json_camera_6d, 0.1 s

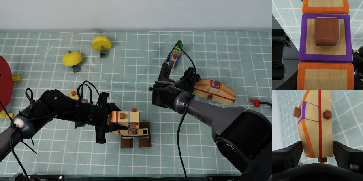R 203 -14 839, 59 -9 80, -27 92 30, 60. L -40 94 707, 77 26 58, 1 -91 40, 31. Camera 852, 0 -40 -92
{"right": {"position": [0.203, -0.014, 0.839], "rotation": [0.761, 0.392, -0.517, -0.268, 0.916, 0.299], "gripper": 0.060}, "left": {"position": [-0.040, 0.094, 0.707], "rotation": [-0.638, 0.305, 0.708, 0.011, -0.915, 0.403], "gripper": 0.031}}

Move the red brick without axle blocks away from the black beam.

{"right": {"position": [0.199, -0.004, 0.871], "rotation": [0.744, 0.350, -0.569, -0.203, 0.930, 0.307], "gripper": 0.020}, "left": {"position": [-0.040, 0.094, 0.707], "rotation": [-0.638, 0.304, 0.707, 0.010, -0.915, 0.402], "gripper": 0.000}}
